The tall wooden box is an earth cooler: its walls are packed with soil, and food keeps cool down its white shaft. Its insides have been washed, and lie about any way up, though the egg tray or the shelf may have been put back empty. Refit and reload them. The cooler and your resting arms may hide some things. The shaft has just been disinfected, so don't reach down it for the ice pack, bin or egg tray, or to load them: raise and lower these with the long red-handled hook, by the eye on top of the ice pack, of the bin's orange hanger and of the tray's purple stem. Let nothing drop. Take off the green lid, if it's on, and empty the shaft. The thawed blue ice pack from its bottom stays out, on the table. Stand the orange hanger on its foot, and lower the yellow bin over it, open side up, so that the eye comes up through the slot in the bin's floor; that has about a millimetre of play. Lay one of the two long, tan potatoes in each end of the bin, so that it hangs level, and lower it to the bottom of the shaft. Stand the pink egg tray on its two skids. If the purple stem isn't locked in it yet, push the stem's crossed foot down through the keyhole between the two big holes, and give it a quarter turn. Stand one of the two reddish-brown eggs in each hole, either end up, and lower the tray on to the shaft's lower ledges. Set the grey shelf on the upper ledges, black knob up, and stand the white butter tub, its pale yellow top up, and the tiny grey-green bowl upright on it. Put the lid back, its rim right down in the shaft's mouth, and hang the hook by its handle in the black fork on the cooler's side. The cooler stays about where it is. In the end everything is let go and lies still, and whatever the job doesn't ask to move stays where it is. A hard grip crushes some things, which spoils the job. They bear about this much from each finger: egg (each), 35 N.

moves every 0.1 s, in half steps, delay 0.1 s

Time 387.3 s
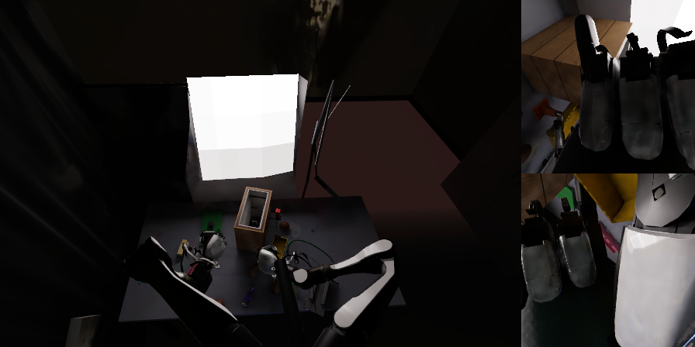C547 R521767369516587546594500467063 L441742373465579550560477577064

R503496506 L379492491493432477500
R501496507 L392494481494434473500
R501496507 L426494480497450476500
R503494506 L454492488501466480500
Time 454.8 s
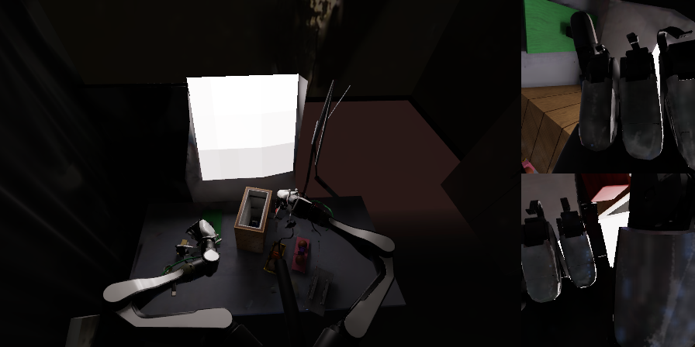C547 R525742411449585489490481402049 L432743370455589500505502600054

R499498499501500501460
R499498499501500501476
R500500500500500500483
R500500500500500500483
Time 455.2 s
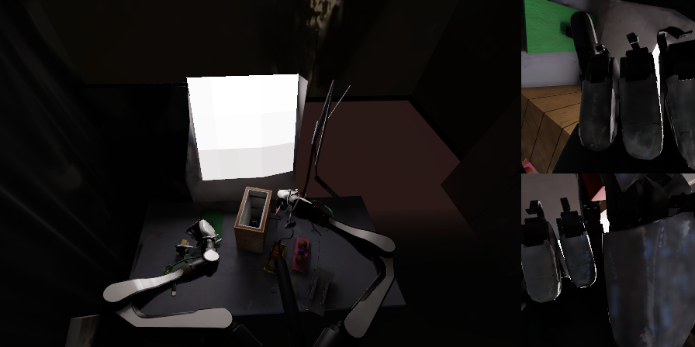C547 R525742411449585489490481402021 L432743370455589500505502600054

R497500500500500500483
R509486498
R519470497
R541466492
R562470488
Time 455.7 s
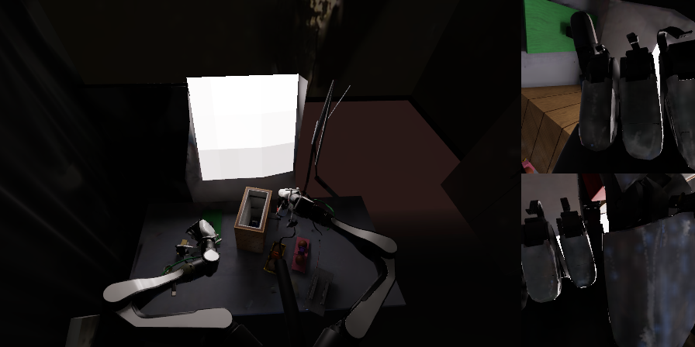C547 R527739410449585489491482402021 L432743370455589500505502600054

R536452465500492503490
R499426445501482504490
R450396435503476506490
R417382432504472507490
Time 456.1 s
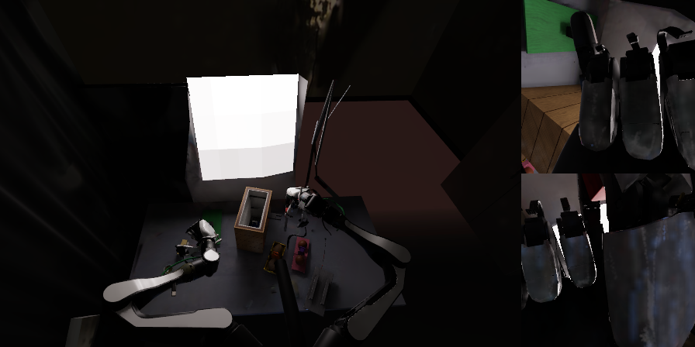C547 R534729404450586486497482402021 L432743370455589500505502600054

R422366458503486506490
R434358481500500503490
R436364528500514500490
R430376560500522500490
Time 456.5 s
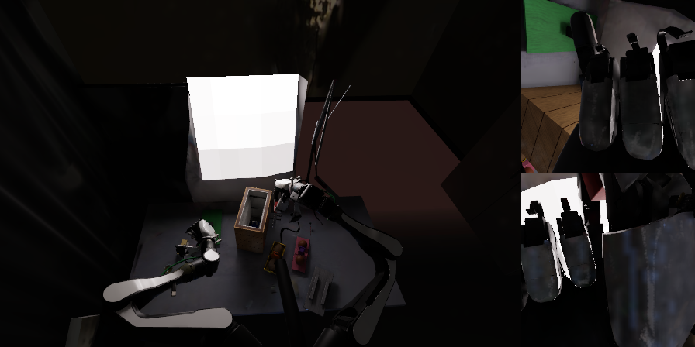C547 R520704397449584483504482402021 L432743370455589500505502600054

R400412571500514497490
R376440566
R396496543500498497490
R429540523
